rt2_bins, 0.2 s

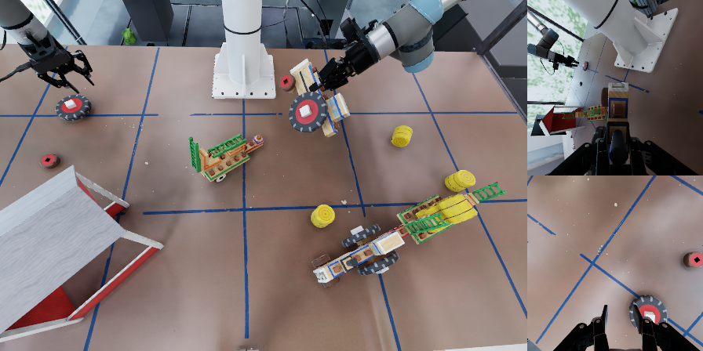R 191 -534 138, -4 6 -100, 58 -81 -8, 50. L 294 217 215, 15 -74 -66, -33 59 -73, 32. Camera 803 5 700, -42 7 -90, 6 100 5

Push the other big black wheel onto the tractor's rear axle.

0 124 96 119 125 126 125 109 128 128 128 128 128 128 190
